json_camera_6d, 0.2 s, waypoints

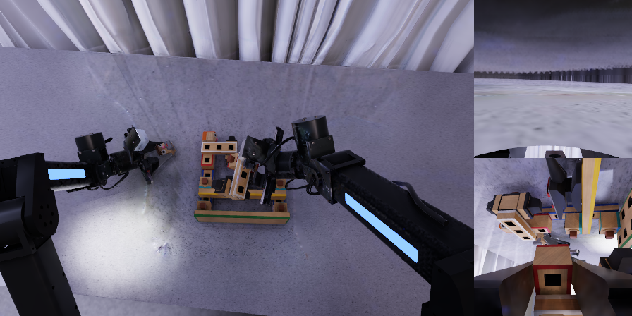R 21 20 626, -74 5 67, -23 92 -32, 31. L -205 -21 772, 81 -28 52, -51 -76 39, 36. Camera 709, -2 -42 -91
{"right": {"position": [0.021, 0.020, 0.626], "rotation": [0.631, 0.396, 0.667, -0.235, 0.917, -0.322], "gripper": 0.031}, "left": {"position": [-0.205, -0.021, 0.772], "rotation": [-0.286, 0.585, 0.759, -0.512, -0.763, 0.394], "gripper": 0.036}}

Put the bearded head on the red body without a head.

{"right": {"position": [0.018, 0.019, 0.624], "rotation": [0.630, 0.398, 0.667, -0.236, 0.916, -0.323], "gripper": 0.017}, "left": {"position": [-0.205, -0.033, 0.748], "rotation": [-0.293, 0.563, 0.772, -0.505, -0.777, 0.376], "gripper": 0.022}}
